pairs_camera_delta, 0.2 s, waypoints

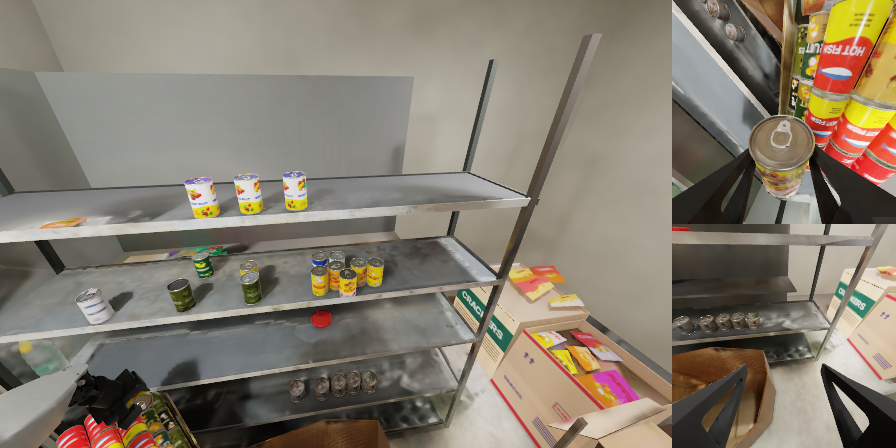R 327 761 715, 2 -9 100, 100 -1 -2, 89. L -583 514 684, 10 69 72, -50 66 -57, 57. Base. Camera 582, 0 -89 -46

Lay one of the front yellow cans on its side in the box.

R: position x=+0 y=-1 z=+0 rotation rx=+0.1 ry=-0.3 rz=-0.1 grip=-1 | L: position x=-103 y=+20 z=-39 rotation rx=-9.4 ry=-2.6 rz=+14.1 grip=-40 | base forward=+0 left=+0 turn_left=+0.0
